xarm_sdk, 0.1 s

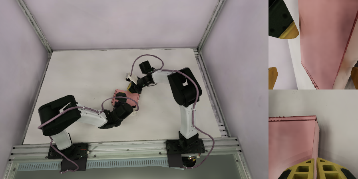R 350 -14 51, 0 75 -66, 97 -17 -19, 0. L 261 29 59, 85 -13 -51, -50 9 -86, 90. Camera -179 -23 900, 53 -3 -85, -4 -100 1
right.set_servo_cartesian([350.2, -14.1, 51.1, -164.0, -46.9, 68.4])
right.set_gripper_position(0)
left.set_servo_cartesian([261.3, 28.5, 59.0, -120.8, 0.7, -99.4])
left.set_gripper_position(819)

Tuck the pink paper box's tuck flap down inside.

right.set_servo_cartesian([352.7, -14.0, 57.0, -164.3, -48.1, 68.7])
left.set_servo_cartesian([261.3, 28.5, 59.1, -120.8, 0.5, -99.3])
left.set_gripper_position(818)
